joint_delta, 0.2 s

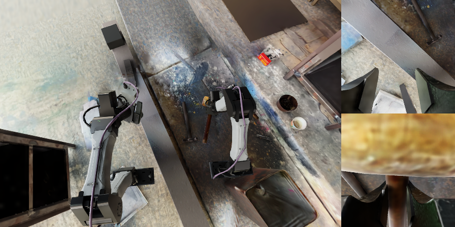R joints 2 143 60 14 9 20, 375 -250 190, 36 -13 -92, -34 -94 0, 23. L joints 1 71 57 -40 23 20, 297 198 544, 53 -39 -75, -49 -87 10, 61. Camera 40 44 1271, 31 -1 -95, -9 -100 -1

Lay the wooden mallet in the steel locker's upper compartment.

R538414514392541577477 L478484425622562537499
